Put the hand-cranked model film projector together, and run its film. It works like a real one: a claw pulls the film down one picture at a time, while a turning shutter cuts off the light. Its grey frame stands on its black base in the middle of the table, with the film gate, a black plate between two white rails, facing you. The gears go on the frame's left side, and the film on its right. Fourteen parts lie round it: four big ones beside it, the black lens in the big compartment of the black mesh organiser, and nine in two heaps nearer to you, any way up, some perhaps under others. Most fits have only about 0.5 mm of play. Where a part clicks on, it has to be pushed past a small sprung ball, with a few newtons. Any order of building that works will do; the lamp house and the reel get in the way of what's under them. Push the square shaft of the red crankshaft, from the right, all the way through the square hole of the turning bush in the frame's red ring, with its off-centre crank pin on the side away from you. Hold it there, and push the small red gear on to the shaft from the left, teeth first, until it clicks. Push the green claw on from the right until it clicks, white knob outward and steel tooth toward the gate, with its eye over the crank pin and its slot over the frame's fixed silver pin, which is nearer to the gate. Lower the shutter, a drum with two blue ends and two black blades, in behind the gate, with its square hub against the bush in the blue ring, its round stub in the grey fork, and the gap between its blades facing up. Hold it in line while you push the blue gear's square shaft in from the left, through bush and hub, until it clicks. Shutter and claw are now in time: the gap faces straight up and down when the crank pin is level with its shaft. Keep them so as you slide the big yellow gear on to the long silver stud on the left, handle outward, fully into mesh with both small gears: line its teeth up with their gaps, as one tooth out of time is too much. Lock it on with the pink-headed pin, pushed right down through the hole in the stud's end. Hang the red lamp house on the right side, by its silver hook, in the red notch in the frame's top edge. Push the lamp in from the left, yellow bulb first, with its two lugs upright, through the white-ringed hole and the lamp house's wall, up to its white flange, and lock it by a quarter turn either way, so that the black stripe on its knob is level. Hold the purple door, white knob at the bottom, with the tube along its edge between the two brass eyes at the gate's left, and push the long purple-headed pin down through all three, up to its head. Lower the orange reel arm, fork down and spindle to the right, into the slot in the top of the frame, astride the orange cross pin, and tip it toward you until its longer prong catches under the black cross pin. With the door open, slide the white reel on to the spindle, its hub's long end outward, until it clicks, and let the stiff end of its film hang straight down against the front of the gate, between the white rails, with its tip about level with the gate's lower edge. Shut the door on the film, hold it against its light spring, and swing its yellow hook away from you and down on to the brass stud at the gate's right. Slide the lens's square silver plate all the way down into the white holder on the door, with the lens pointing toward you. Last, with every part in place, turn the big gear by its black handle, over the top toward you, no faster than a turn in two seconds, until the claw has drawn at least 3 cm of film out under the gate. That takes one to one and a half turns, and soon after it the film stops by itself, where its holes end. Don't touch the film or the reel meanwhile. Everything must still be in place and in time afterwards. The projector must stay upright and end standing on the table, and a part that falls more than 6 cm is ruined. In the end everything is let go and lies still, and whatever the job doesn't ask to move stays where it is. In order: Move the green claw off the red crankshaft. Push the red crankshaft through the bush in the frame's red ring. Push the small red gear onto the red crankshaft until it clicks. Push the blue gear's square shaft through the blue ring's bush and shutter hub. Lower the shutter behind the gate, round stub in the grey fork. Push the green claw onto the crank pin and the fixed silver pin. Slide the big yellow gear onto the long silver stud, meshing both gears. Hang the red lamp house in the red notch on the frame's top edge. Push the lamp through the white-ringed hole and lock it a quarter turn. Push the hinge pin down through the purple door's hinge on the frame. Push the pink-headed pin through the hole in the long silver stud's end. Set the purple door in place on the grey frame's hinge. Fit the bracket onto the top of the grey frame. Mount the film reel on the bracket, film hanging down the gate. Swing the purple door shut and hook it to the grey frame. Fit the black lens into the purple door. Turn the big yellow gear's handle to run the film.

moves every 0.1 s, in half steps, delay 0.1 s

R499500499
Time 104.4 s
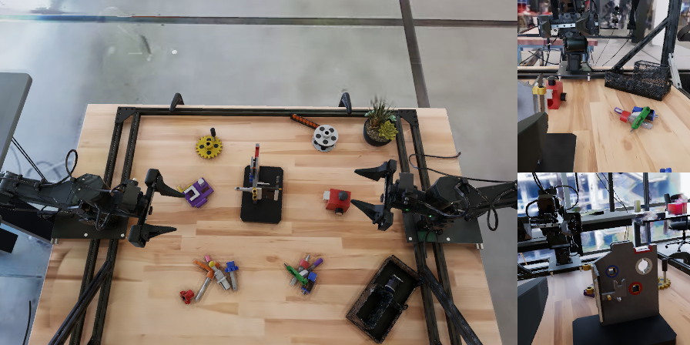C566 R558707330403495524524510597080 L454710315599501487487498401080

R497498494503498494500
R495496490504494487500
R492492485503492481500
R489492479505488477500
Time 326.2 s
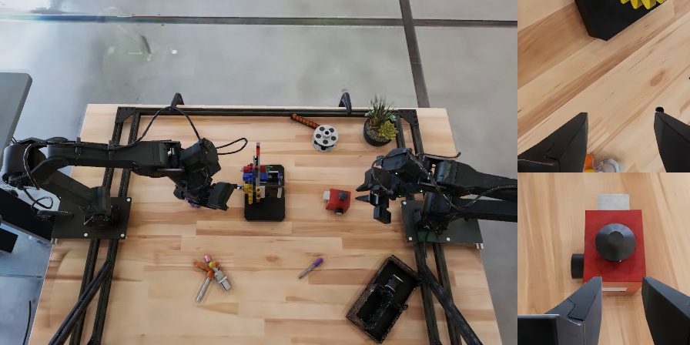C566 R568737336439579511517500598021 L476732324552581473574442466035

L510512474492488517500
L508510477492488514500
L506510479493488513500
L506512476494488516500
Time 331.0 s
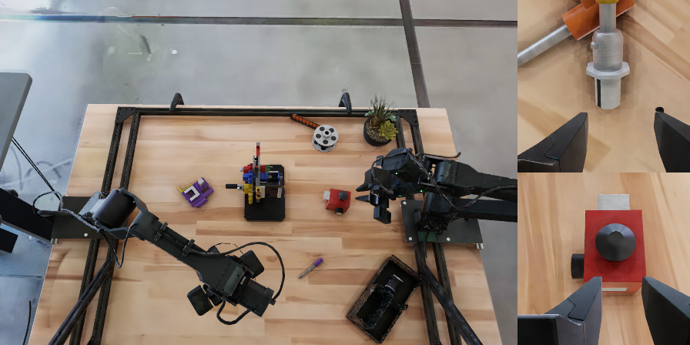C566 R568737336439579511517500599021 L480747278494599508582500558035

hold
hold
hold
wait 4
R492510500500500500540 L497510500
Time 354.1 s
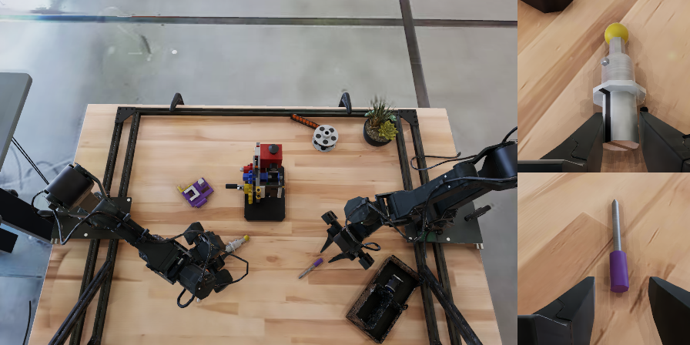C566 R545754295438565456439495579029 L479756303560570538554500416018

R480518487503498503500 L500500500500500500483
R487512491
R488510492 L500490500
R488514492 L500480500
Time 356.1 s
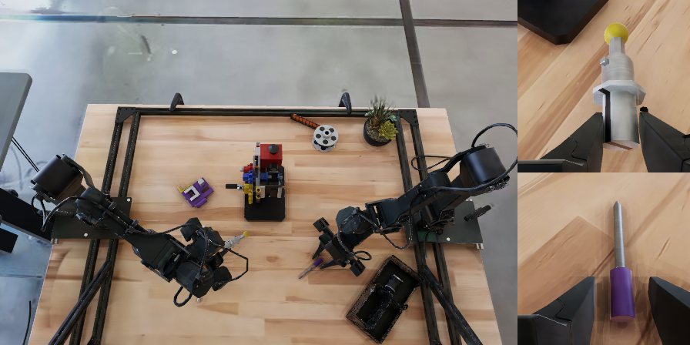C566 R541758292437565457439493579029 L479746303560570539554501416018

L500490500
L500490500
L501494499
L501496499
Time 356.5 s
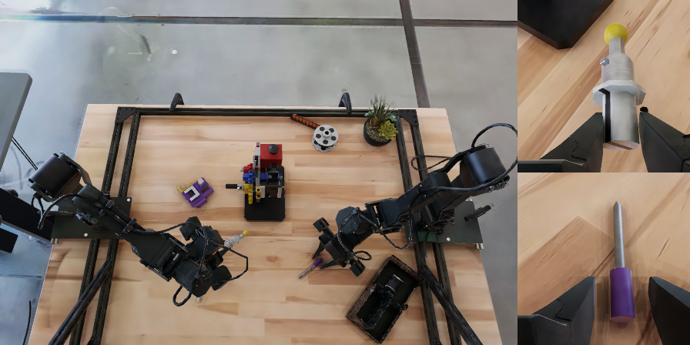C566 R541758292437565457439493579029 L479744303560570539554500416018

hold
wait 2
L496494516506508500490
L494486530511514502490
L485480552520524505490
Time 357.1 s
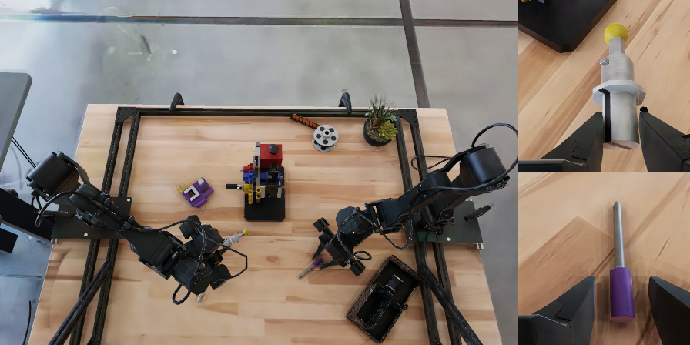C566 R541758292437565457439493579029 L479743306562569538549504413018

L481476562524530506490
L477480566528530504490
L476482562530530503490
L474484558531528502490
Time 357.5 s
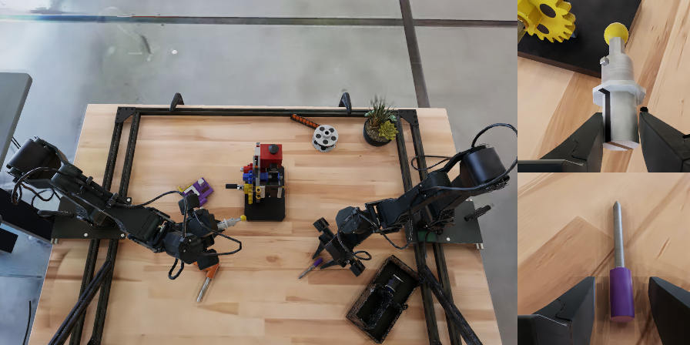C566 R541758292437565457439493579029 L475739316566566536532518407018

L473486556531526502490
L477490560533524503490
L481490564531524502490
L487488570530520500490
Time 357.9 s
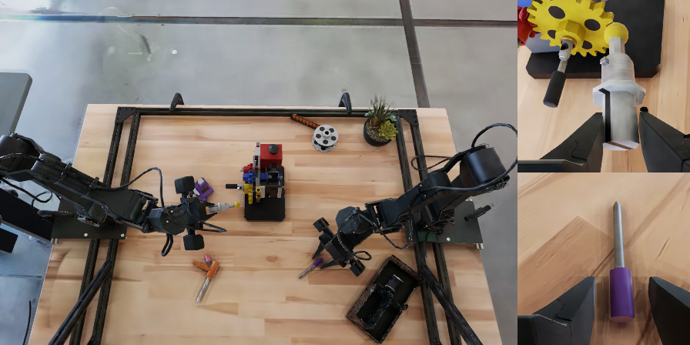C566 R541758292437565457439493579029 L470736330573559535513539409018

L492486571530516500490
L496488564524512500490
L494486563524510498490
L493482567524510498490
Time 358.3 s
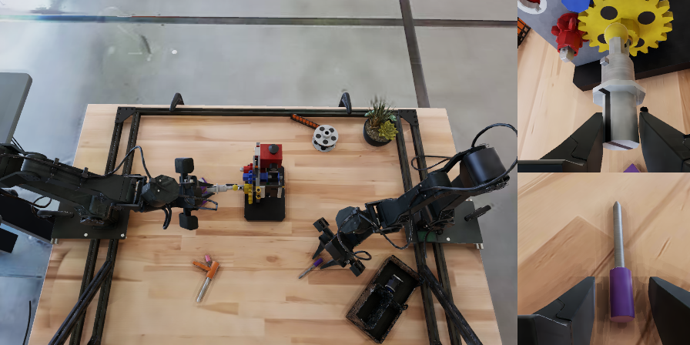C566 R541758292437565457439493579029 L469734341576554537504552415018

L493482564525508499490
L503480562525506499490
L509480558524504498490
L511480553521504498490
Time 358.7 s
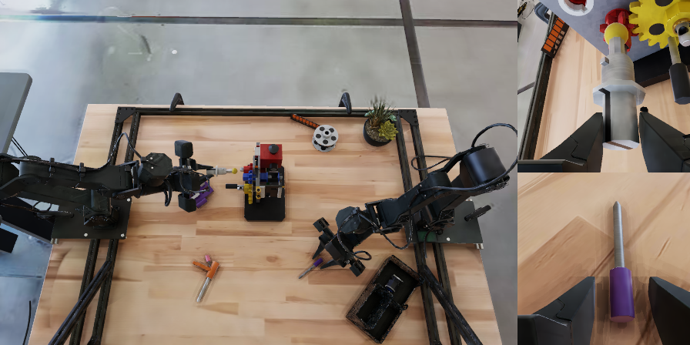C566 R541758292437565457439493579029 L469729355579545541501566425018

L523490532511504500490
L530500517
L530500509
L523500510
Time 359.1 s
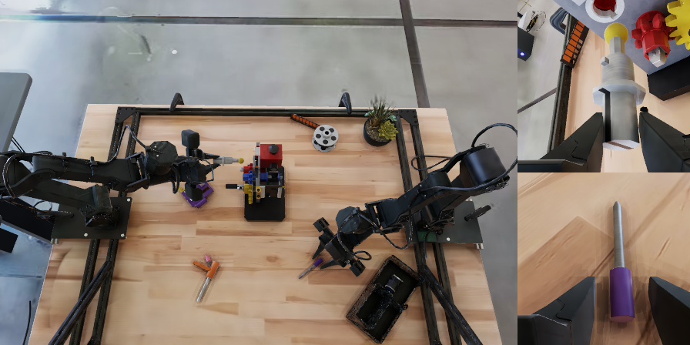C566 R541758292437565457439493579029 L474728359580543541499570428018

L519500509
L516502506
L512500505
L510500504
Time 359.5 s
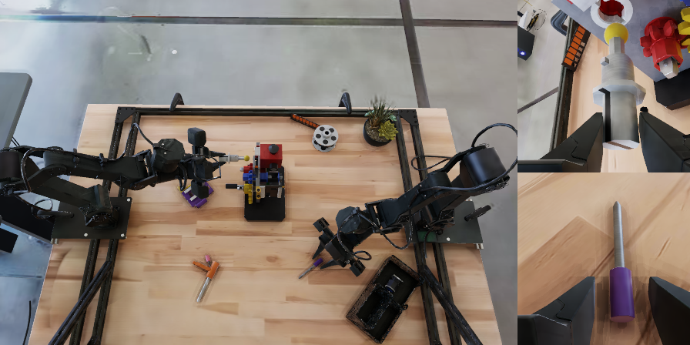C566 R541758292437565457439493579029 L478729361580543541500570428018

L509500502
L510500504
L510500504
L506500503
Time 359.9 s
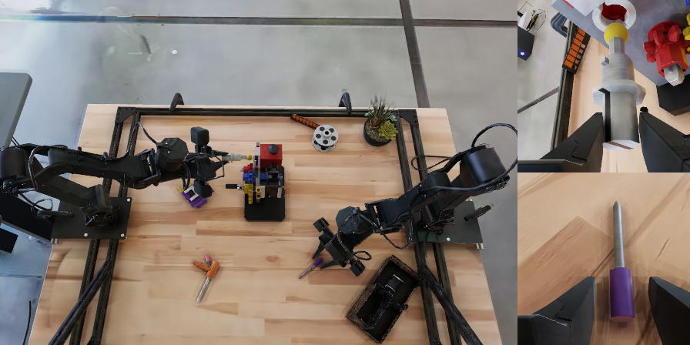C566 R541758292437565457439493579029 L479729362580543541500570428018

hold
hold
hold
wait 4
R500500497500500500471
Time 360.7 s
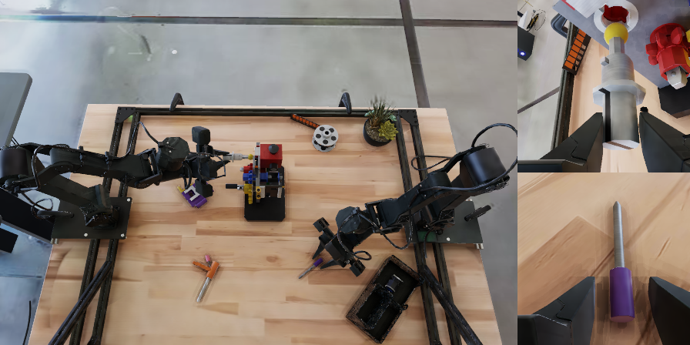C566 R541758292437565457439493579029 L480729362580543541500569428018

R500500497500500500471
R500498500500500500483
R499500501500500500489
R500500500500500500489
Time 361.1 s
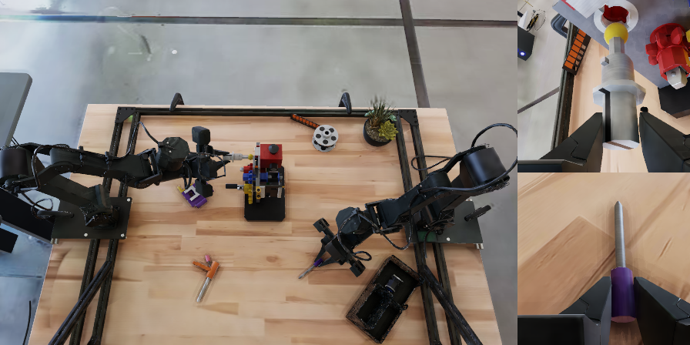C566 R541758292437565457439493579012 L480729362580543541500569428018

R501500499500500500489
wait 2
R500488500
R500476500
R500470500
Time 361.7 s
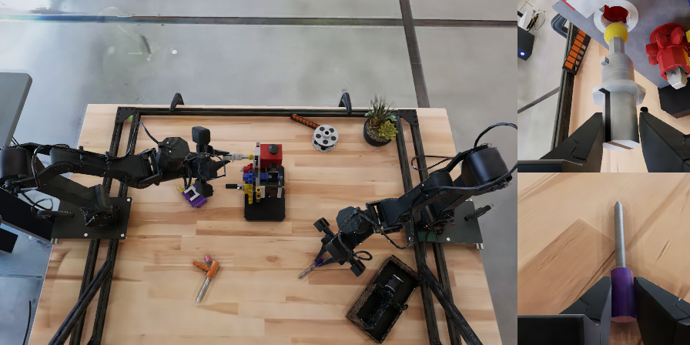C566 R541756292438565457439493579012 L480729362580543541500569428018

R500470500
R499468501
R499468501
R500468500
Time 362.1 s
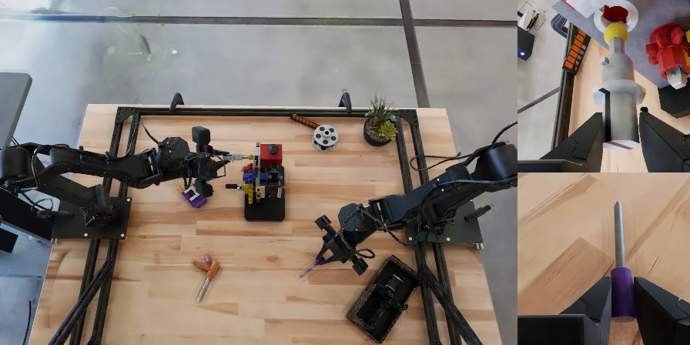C566 R541750292438565457439493579012 L480729362580543541500569428018

R500470500
R500476500
R500488500
R500496500
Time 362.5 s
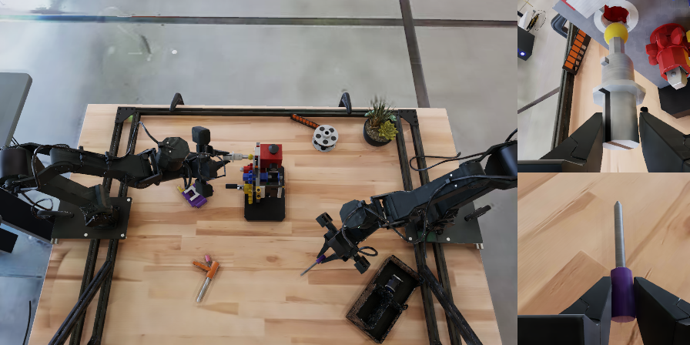C566 R541746292438565457439493579012 L480729362580543541500569428018

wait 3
R497498500
R493496502503498503490
R489494503507496504490
R487492505512494505490
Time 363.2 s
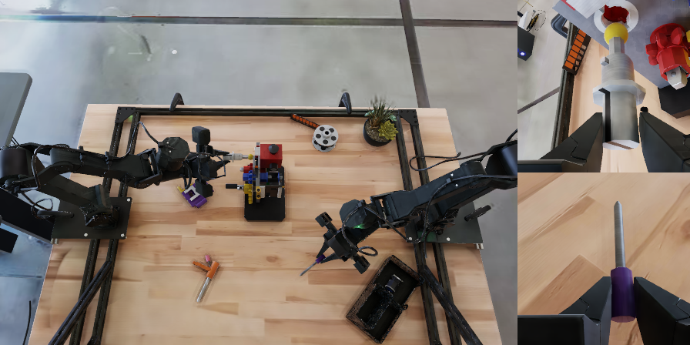C566 R540745292437565457438492578012 L480729362580543541500569428018

R482490508516492506490
R476488508519490509490
R472486510523488510490
R471484511526486510490
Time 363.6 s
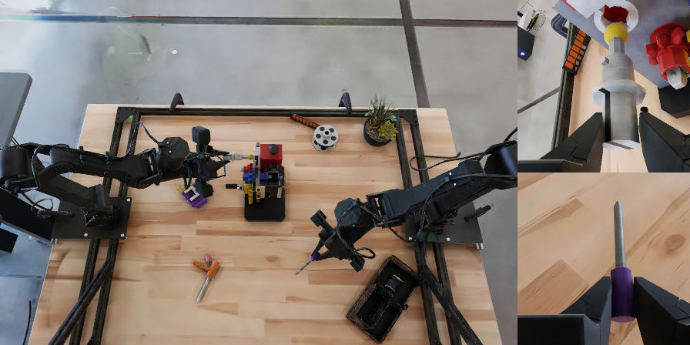C566 R536743294436566460434480572012 L480729362580543541500569428018

R469480513529486510490
R467480516532484513490
R464476518534482513490
R463476520536480511490
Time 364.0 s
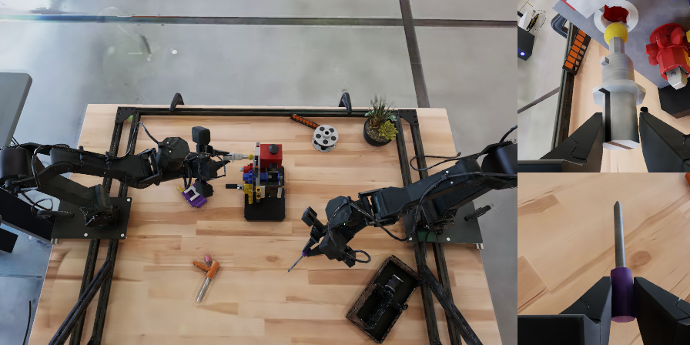C566 R529739297435569468429458556012 L480729362580543541500569428018

R463472520539478511490
R463470520540476512490
R461470524543476512490
R463468526546474509490
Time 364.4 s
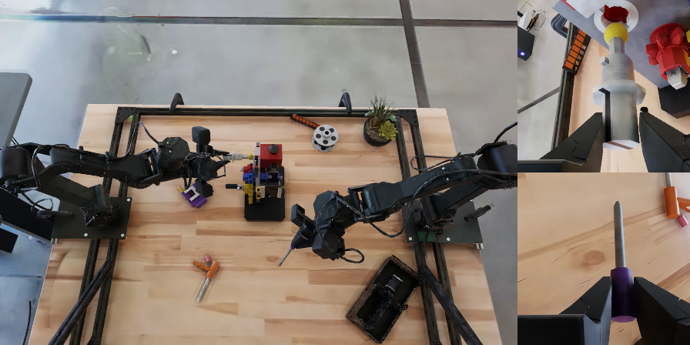C566 R522734300434571474425442533012 L480729362580543541500569428018

R464466527546474507490
R464466527546472507490
R464466527546472507490
R467464530547472505490
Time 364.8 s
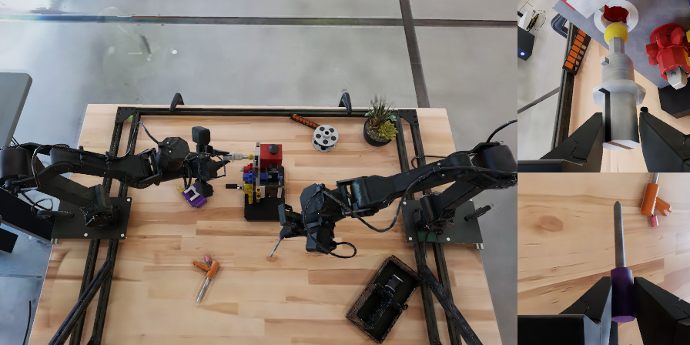C566 R515727306434574483426433499012 L480729362580543541500569428018

R470464530545470504490
R473464529547470502490
R474464528547470502490
R477464528545472501490
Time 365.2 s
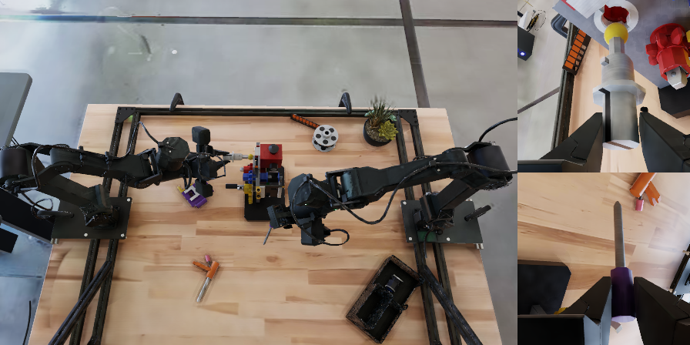C566 R508720311435576493432437463012 L480729362580543541500569428018

R479464529545472498490
R481466529544472497490
R484466529542472495490
R488468527539472496490
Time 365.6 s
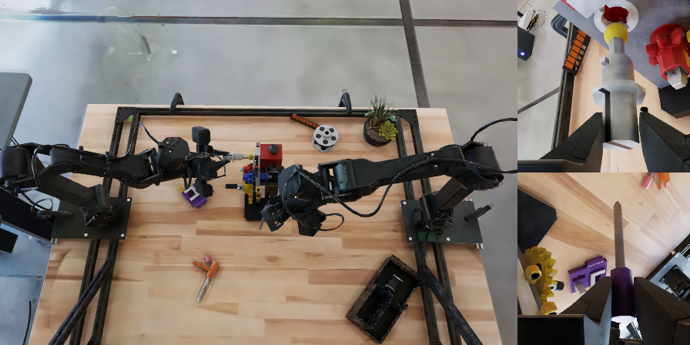C566 R504713317436577502442454433012 L480728362580543541500570428018

R490470526537474493490
R491472524534476493490
R491474524532478494490
R492478520529478495490
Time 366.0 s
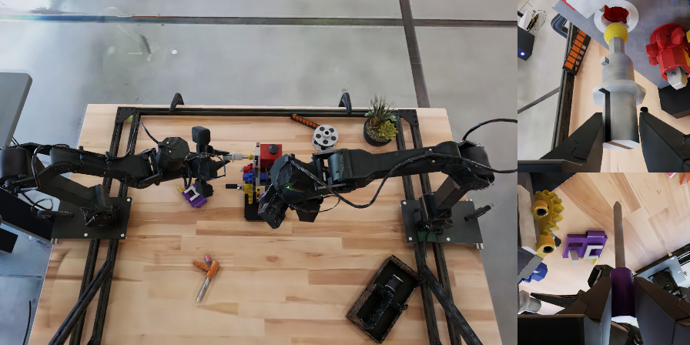C566 R502707322438578509455474414012 L480728362580543541500570428018

R494480519528480493490
R496482516525482493490
R498484517521486495490
R499486513515488495490
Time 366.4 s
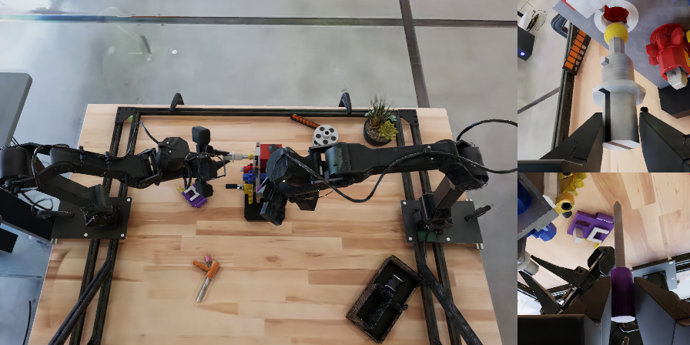C566 R501703326439578515467492406012 L480728362580543541500570428018

R499490510513490495490
R499492507510492495490
R499498504507496498490
hold
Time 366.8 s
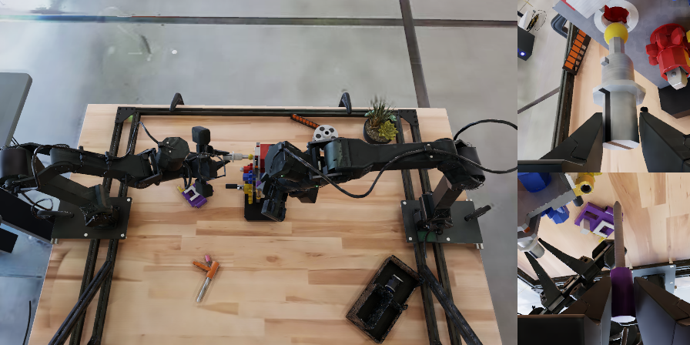C566 R500700328441579517474501404012 L480728362580543541500570428018

hold
hold
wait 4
R499506513
R499518537
